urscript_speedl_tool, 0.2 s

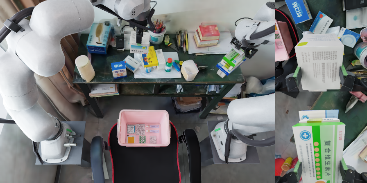R 578 918 690, 0 100 -1, -64 0 77, 75. L 8 819 724, -1 100 -1, 11 1 99, 76. Camera 1083, 0 90 44, 100 1 0

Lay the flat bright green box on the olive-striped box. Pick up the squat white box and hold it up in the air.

speedl(in_tool([0.000, 0.000, 0.000, 0.00, 0.00, 0.00]), a=5) # right
rq_move(1) # right
speedl(in_tool([0.000, 0.000, 0.000, 0.00, 0.00, 0.00]), a=5) # left
rq_move(154) # left
